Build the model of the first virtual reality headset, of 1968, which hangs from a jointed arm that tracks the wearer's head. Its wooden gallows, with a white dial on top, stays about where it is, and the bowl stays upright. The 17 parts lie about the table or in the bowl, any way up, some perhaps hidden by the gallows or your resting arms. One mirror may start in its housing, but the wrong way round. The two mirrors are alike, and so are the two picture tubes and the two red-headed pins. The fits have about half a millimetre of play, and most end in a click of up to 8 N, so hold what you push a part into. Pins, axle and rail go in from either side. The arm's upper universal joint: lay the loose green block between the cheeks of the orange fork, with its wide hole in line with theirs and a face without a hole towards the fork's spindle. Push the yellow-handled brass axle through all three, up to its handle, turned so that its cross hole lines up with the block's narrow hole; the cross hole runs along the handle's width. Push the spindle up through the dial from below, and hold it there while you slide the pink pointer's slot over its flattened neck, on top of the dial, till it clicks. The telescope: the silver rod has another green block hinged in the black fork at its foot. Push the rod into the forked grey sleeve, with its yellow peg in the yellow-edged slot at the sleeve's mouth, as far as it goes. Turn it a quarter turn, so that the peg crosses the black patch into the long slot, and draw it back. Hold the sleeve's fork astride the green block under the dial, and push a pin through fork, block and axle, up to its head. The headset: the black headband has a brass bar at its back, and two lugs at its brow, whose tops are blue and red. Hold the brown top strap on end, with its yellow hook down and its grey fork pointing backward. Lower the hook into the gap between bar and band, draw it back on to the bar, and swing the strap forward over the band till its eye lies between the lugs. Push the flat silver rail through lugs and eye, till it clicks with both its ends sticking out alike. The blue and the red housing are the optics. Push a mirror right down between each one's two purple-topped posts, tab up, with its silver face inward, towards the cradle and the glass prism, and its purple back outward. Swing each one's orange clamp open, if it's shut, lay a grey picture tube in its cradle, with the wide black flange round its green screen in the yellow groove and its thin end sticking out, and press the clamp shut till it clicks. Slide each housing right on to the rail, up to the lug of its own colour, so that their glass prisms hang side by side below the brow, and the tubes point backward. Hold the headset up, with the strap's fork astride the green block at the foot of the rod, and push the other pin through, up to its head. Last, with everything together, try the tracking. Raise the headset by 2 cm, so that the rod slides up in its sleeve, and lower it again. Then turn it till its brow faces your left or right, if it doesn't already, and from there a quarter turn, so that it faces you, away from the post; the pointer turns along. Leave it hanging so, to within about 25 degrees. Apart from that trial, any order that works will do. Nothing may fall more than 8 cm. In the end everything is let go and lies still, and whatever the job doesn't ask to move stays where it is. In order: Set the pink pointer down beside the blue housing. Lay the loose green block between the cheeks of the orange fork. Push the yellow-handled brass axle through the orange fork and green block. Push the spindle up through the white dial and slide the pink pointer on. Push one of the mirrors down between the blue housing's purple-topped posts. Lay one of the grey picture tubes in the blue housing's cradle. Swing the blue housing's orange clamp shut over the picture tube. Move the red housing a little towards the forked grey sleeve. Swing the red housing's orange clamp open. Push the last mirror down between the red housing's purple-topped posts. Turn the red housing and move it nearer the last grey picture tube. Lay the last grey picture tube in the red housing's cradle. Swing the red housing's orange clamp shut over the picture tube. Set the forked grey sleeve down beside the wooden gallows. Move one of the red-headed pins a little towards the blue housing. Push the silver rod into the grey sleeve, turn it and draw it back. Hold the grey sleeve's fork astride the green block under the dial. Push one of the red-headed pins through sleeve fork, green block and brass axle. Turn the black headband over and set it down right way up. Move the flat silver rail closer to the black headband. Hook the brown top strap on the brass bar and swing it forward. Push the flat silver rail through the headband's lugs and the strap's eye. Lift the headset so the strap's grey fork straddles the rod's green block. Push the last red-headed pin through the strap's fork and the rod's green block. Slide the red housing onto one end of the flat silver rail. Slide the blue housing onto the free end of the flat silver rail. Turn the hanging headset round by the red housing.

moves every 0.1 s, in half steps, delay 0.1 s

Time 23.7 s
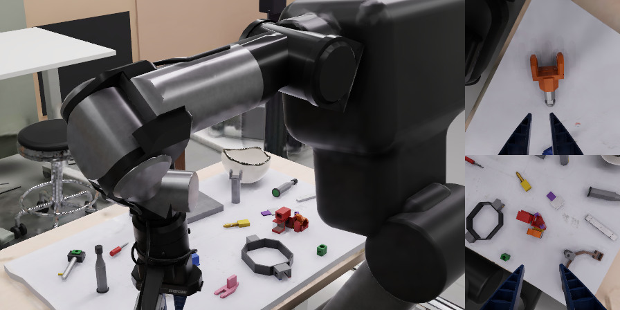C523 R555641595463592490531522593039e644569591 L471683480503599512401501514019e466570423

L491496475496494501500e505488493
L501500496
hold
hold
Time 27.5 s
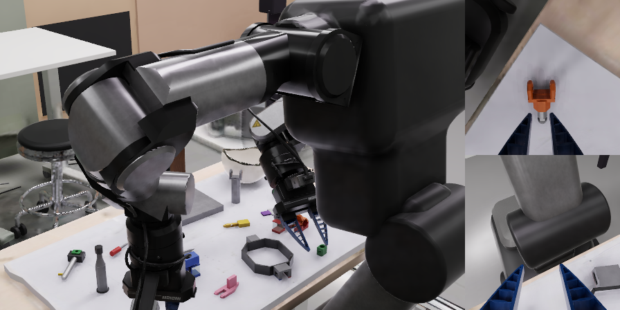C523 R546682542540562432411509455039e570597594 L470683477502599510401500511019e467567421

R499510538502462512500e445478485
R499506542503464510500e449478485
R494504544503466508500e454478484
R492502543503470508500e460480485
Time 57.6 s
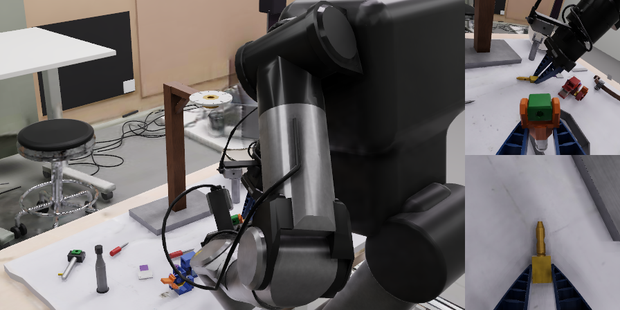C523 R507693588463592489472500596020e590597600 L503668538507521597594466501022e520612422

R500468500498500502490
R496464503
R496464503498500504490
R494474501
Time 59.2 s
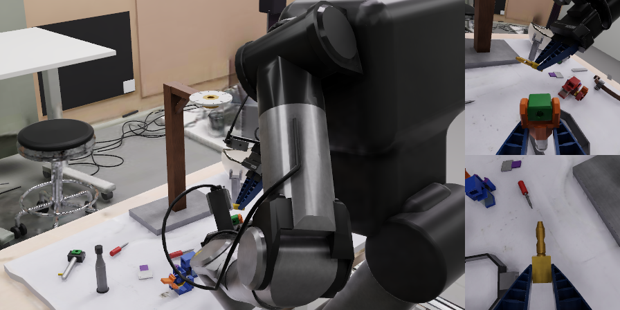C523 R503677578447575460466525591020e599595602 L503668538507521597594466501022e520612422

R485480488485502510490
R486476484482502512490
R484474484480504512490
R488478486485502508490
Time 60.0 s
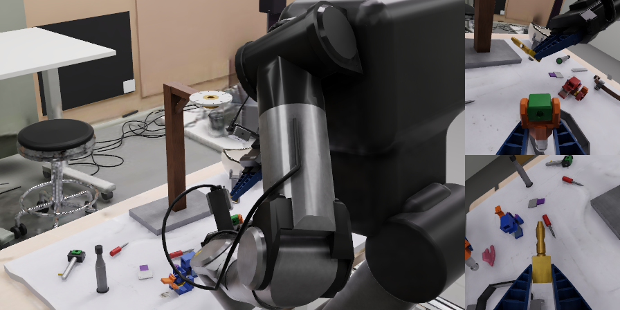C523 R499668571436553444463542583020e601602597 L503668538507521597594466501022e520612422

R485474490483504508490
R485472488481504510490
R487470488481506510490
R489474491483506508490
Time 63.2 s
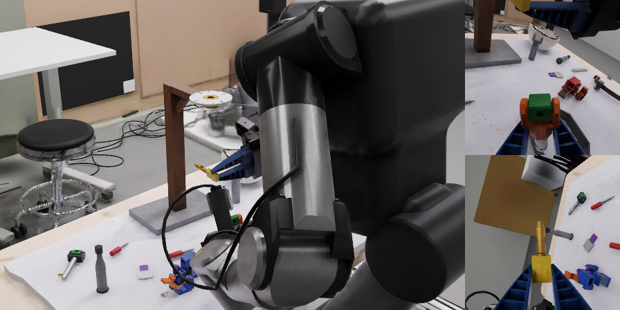C523 R489645553411526463508590543020e611602594 L503668538507521597594466501022e520612422

R499498490499502492490
R499498490501502492490
R497496490501502494490
R497496490501502494490
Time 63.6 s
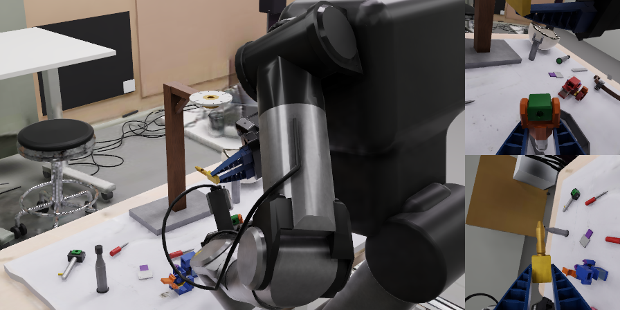C523 R490646551412531465515589543020e608597600 L503668538507521597594466501022e520612422

R499498492501502494490
R499496492501502494490
R497496496
R496494498
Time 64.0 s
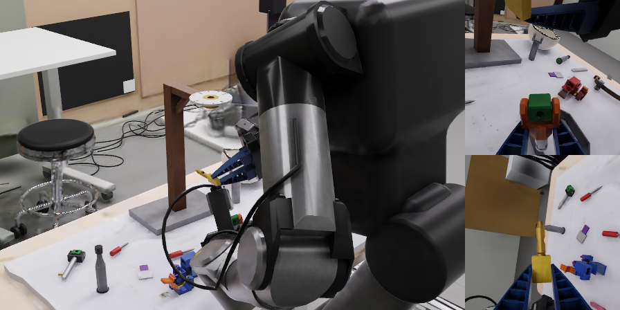C523 R490646549413536466520588542020e604593603 L503668538507521597594466501022e520612422

R496496499
R496496501
R496494501
R496494499
R498496500
hold
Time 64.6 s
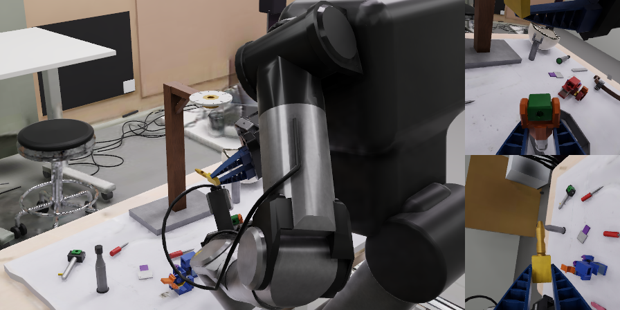C523 R490646549413536466520588543020e601591604 L503668538507521597594466501022e520612422

hold
R503504490499502490490
R507508479501504480490
R510508471505502476490
R505504480506500487490
R507504479506500487490
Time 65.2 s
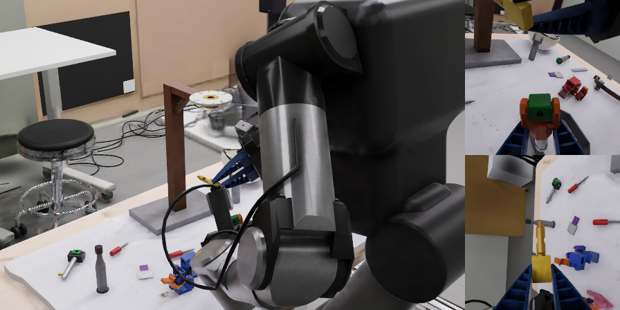C523 R491647546417547470532585542020e594585607 L503668538507521597594466501022e520612422

R511512477505502480490
R512506467505500478490
R507504479506500487490
R509504479506498487490
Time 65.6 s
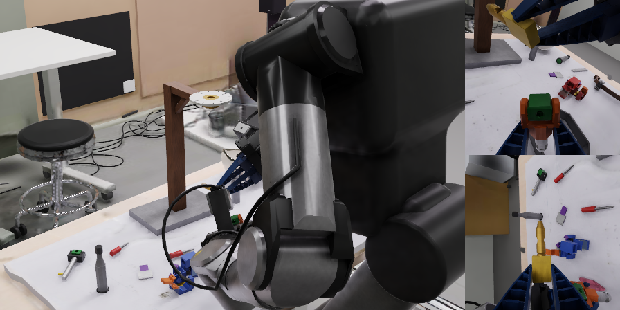C523 R493649542423558473544578544020e584579608 L503668538507521597594466501022e520612422

R515510478507498481490
R513506474509498479490
R508504481508498485490
R511504479508496487490e467492490
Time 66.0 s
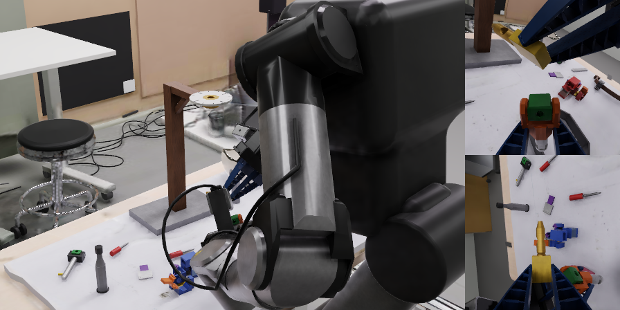C523 R496651538433570476555569547020e573575607 L503668538507521597594466501022e520612422

R517508480508498481490e463492487
R515504474507498479490
R507498481506496487490
R508500483507496489490
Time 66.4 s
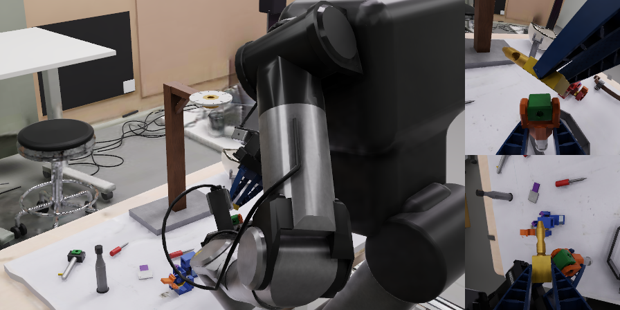C523 R500653534444580479563558551020e564572604 L503668538507521597594466501022e520612422

R514504484510496483490
R515504478510494481490
R506498485507496489490e468494482
R508498485508496487490e468494480
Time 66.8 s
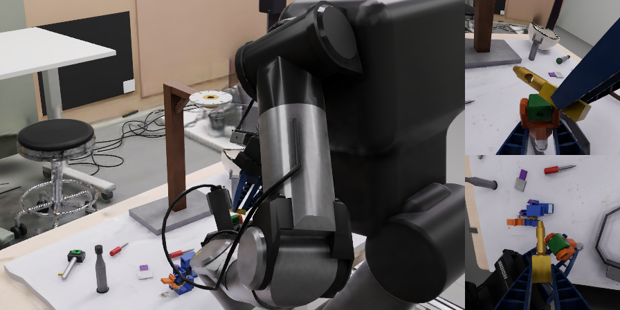C523 R503654530454587483568547557020e556568600 L503668538507521597594466501022e520612422

R516504482508496481490
R515500480510494481490
R508498487507496489490
R505498489507496491490
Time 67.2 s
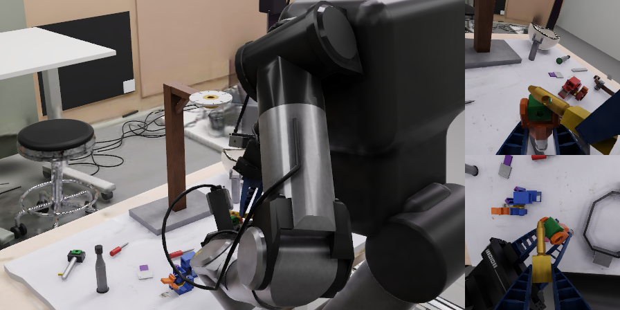C523 R507655527466593487572534561020e549565595 L503668538507521597594466501022e520612422

R511500489510496487490
R510498487508494487490
R510498487508494487490
R505498491507498491490
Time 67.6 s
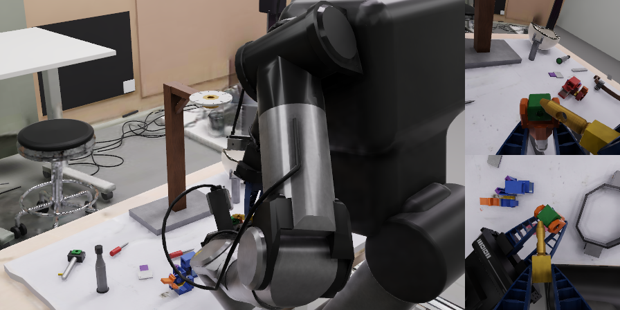C523 R510655526475596492573524564020e544563590 L503668538507521597594466501022e519612422

R505498491505496493490 L500500500500506500490
R507498493505496491490 L500500500500510500490
R507498493505498493490 L498502500500510500490
R505498493505498495490 L500502500500510500490
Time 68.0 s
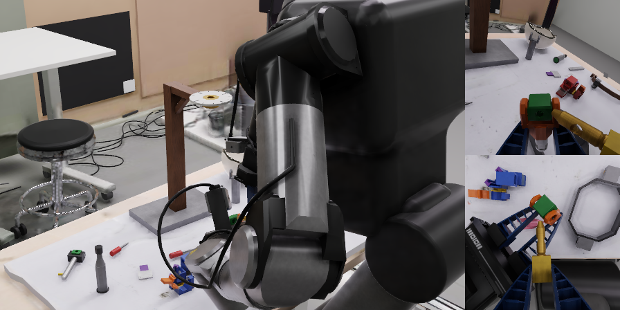C523 R512655524482598496573516567020e540562586 L503668538511521597594466496022e516612422

R507500493505496493490 L500502498500510500490
R505498493503496492490 L500500498500508500490
R503498492503498494490 L500500500500508500490
R505498495505498495490 L500502500500508500490
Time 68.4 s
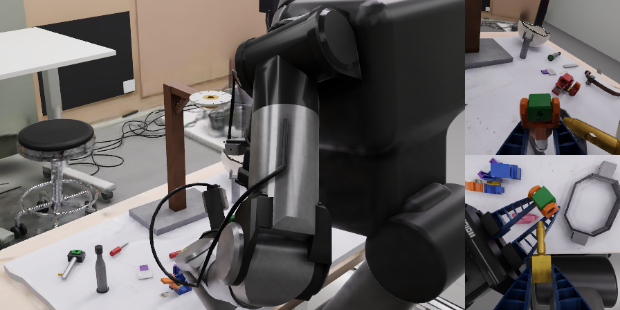C523 R514655523487599498572511569020e538562583 L503668538517521596593466491022e512613423

R502502498505496493490 L500502498500512500490
R496504501505496491490 L500502498500518500490
R493506505505498491490 L498500498500520500490
R494506503505498493490 L498500500498518500490
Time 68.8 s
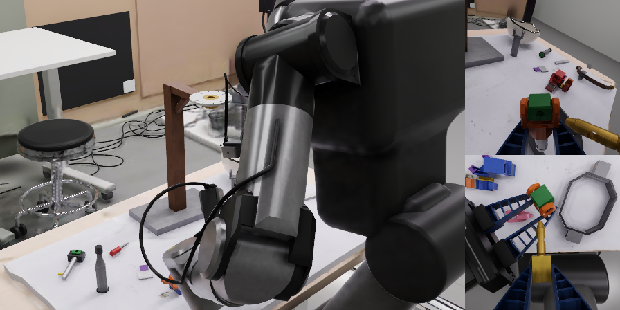C523 R514656523494600501571504570020e536562580 L504668538526520594592465482022e506613424

R496502501 L500502498498524502490
L500502498500532502490
L498502498500536502490
L498500498500536502490
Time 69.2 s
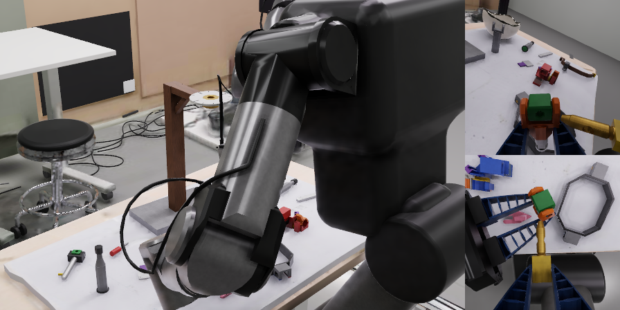C523 R514656523496600503571501571020e535562579 L505668537547521586585465461022e493612431

L496500498500536502490
L496502498500536502490
L496502499500536502490
L496502499500536502490
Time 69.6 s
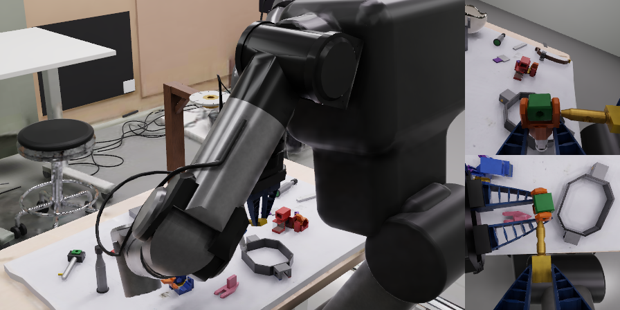C523 R513656523496600503570501571020e535562579 L505668536568521570573465441022e483612441

L498500502500520500490
L498500504
hold
hold
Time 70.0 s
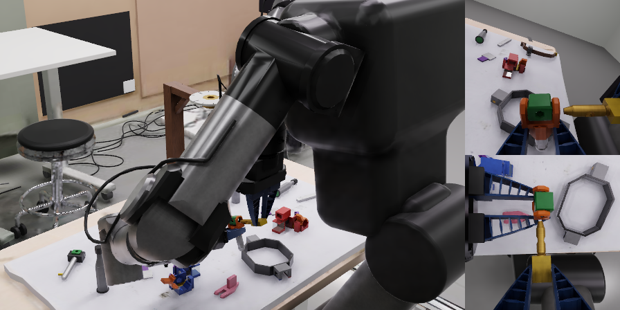C523 R513656523496600503570501571020e535562579 L504668536574521564567465434022e478612448

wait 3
R502498500498498498490
R504496501
R497498506
R497502506
R497504506
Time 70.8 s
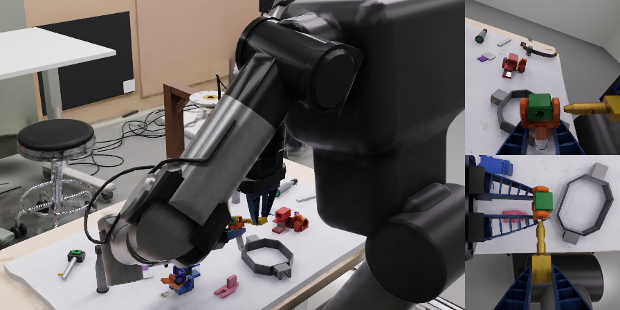C523 R513656524497600503570500572020e536562579 L504668536574521564567465434022e478612448

R497504506
R495504507
R497504506
R499506504
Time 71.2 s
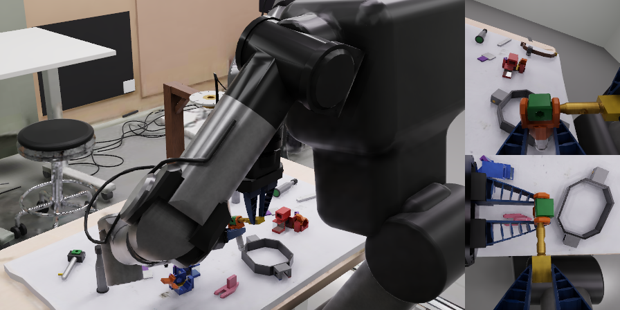C523 R512656525496600503570501572020e536562579 L504668536574521564567465434022e478612448

R497506506
R497506508
R495506507
R497504506
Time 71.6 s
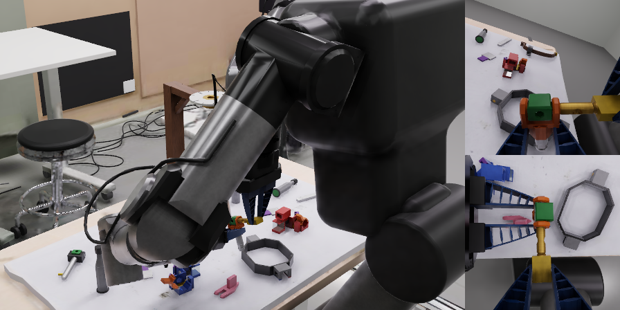C523 R511657525497600502570500572020e536562580 L504668536573521564567465435022e478612448

R499502506
R499502504
R499502504
R499502504
R499502504
R499502504
R499502504
R500500500
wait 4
R495502505
R491504509
R488506513
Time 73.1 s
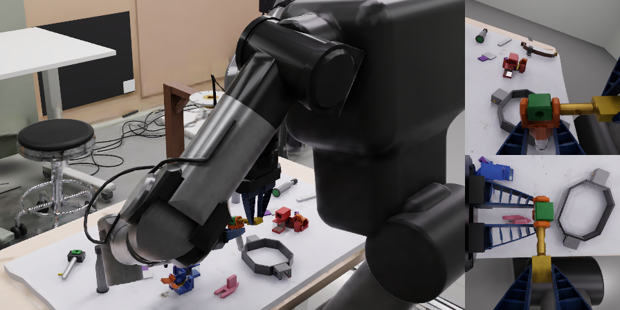C523 R511657525498600502569500572020e536562580 L504668536573521565568465435022e478612448

R488506515
R486506516
R486506518 L504500499
R486506518 L504500497
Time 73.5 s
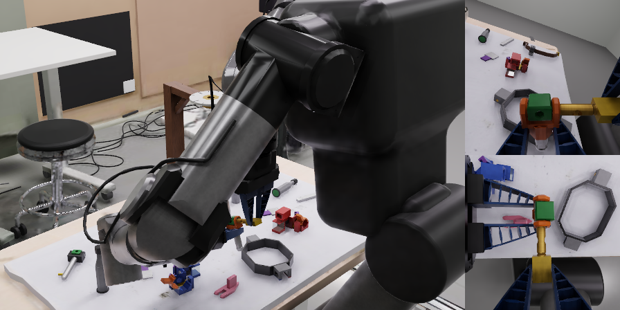C523 R511658526498600501569501572020e536563580 L503668537573522565568466435022e478612448

R483506520 L506498497
R483506524 L508498497
R483506526 L510498497
R481506526 L511496495
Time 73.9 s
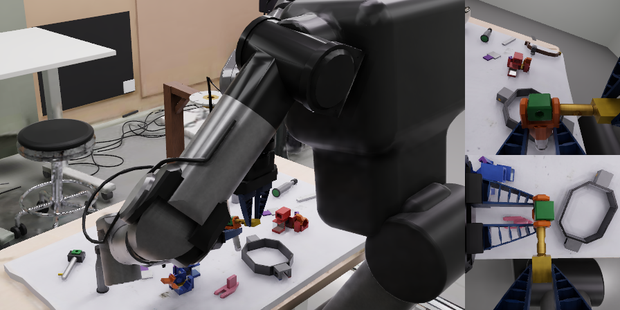C523 R510658526499600500569501573020e537563581 L502668537572522566569466436022e478612448

R481504526504502502490 L513496494
R480504528506502503490 L513496494
R493504511 L502504498
R493504509 L498506498
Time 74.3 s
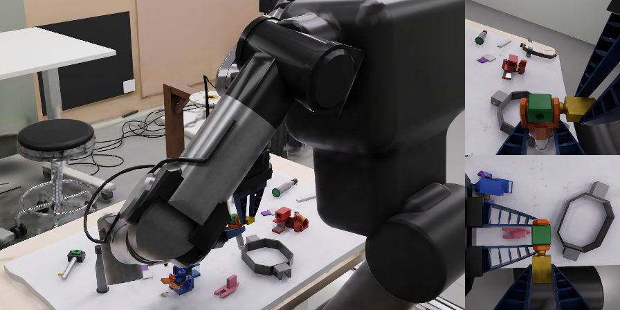C523 R508659530498600502570500572020e537563581 L504667537574521564567466434022e478612448

R491504509 L500504498
R493502507
R495502505
R495502505
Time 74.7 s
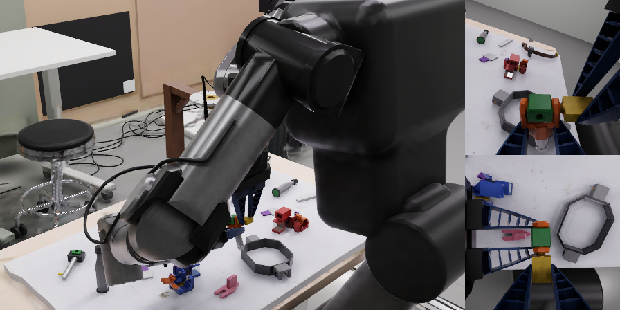C523 R507659530498600502569500572020e537563581 L504668537573521565568466435022e478612448

R495502505
R495500505
R495500505
R495502505
R495502505
R495500505
R493502507
R491504511
R491504511
R491504511 L502500496
R491502509 L502500496
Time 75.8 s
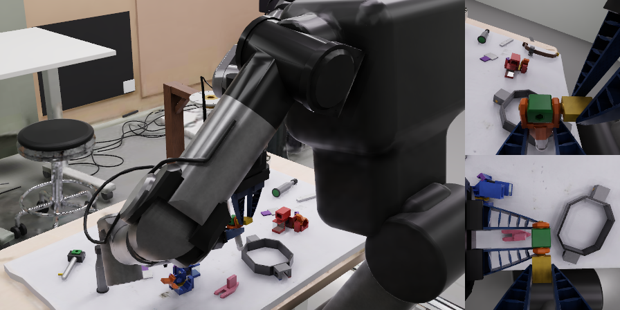C523 R506660530498600502569500572020e537564581 L504668537573521565568466435022e478612448

R493502509 L504498497
R493502509 L504498497
R493502509 L504498497
R493502509 L504498497
R493502509 L504498497
R493502509 L504498497
R490502513 L504498497
R488504515 L504498497
R486504516 L504498497
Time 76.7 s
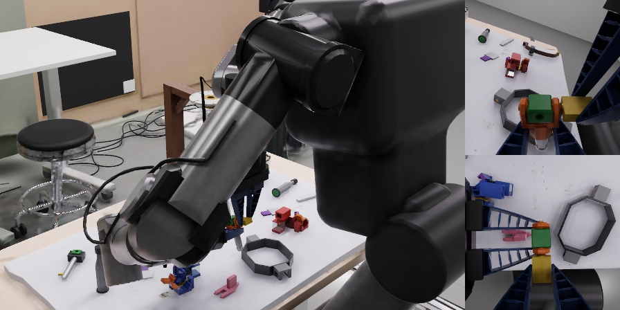C523 R506660531498600501569500572020e537564581 L503668537573522565568466435022e478612448

R488504517 L506498497
R488502515 L506496497
R490502515 L506496497
R490502515 L506496497
R490502515 L506496497
R490502515 L506496497
R490502515 L506496497
R490502515 L506496497
R495500509 L506496497
R501496504 L506496497
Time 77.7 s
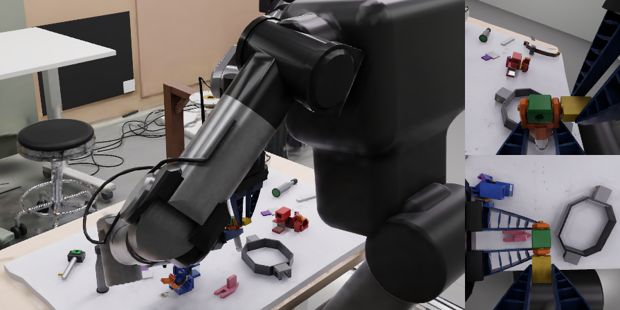C523 R506660531499600501569500572020e537564581 L503668537573522565568466436022e478612448

R504496502 L506496497
R506494501 L504498499
R506494497
R507494495
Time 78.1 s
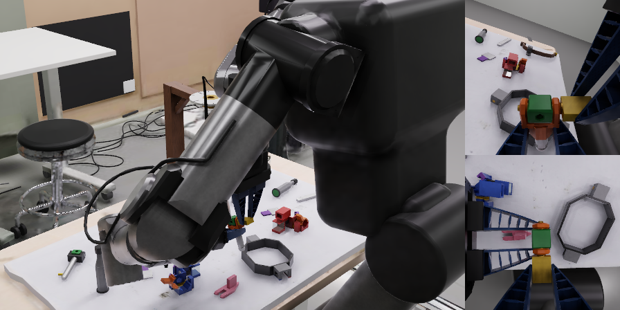C523 R507659530498600502570500572020e537563581 L505668536574521564567465434022e478612448

R507494493 L496502501
R509494493 L496502501
R509494491 L496502501
R507496491 L496502501
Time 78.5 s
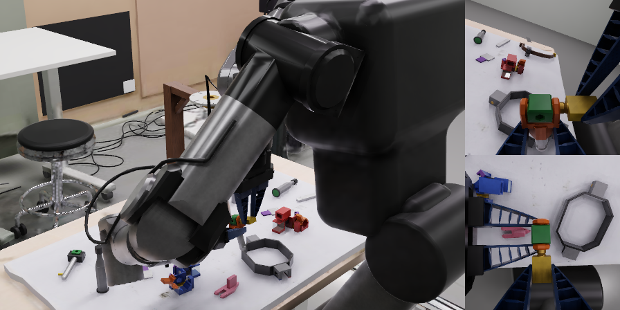C523 R509659529497600503570500572020e537563581 L505667536574520564567465434022e478612448

R507496493
R509494491
R507494493
R507496493
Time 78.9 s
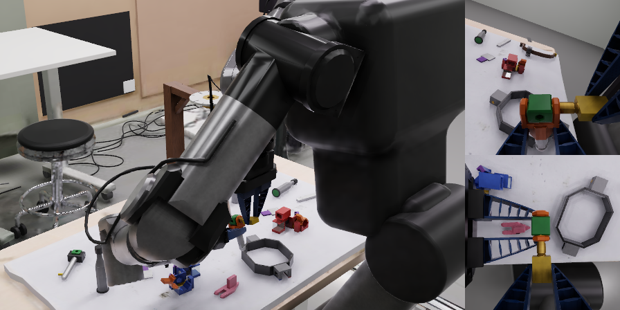C523 R510658528497600503570500572020e537563580 L505668536574521564567465434022e478612448

R507496493
R509494491
R509494493
R507494493
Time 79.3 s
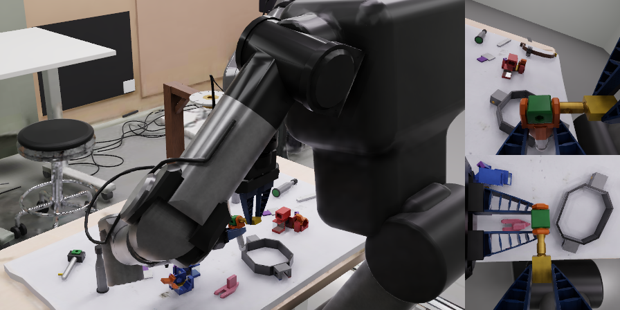C523 R511657527497600503570500572020e536562580 L505668536574521564567465434022e478612448

R507496493
R505498495
hold
hold
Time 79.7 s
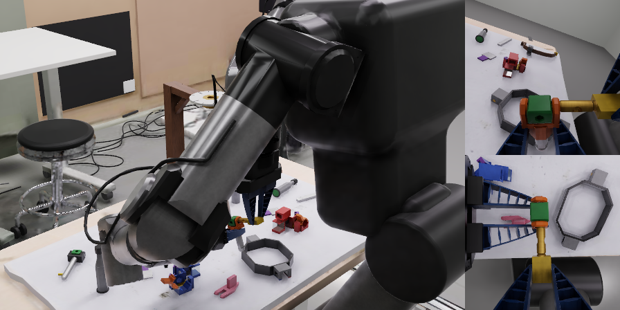C523 R512657526497600503570500572020e536562580 L504668536574521564567465435022e478612448

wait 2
R502498496498500500490
R507498495
R509498493496502499490
R507498493494502497490
R507498491
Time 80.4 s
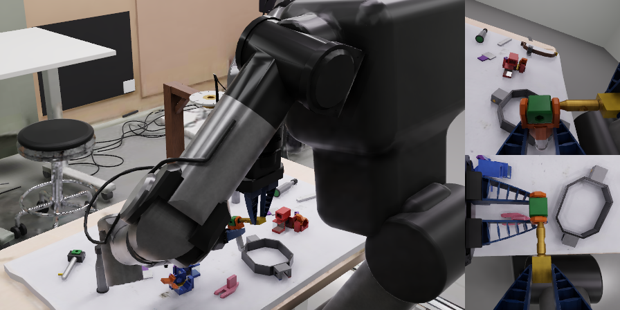C523 R513657525498600501570501572020e536562580 L504668536574521564567465435022e478612448

R507500491
R505500493
R502500496
hold
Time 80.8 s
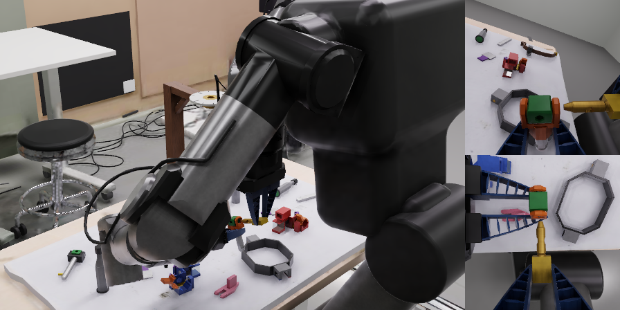C523 R514656524499600500570501571020e537562580 L504668536574521564567465435022e478612448

hold
R502502498498500500490
R502502496
R498502502
R495504505
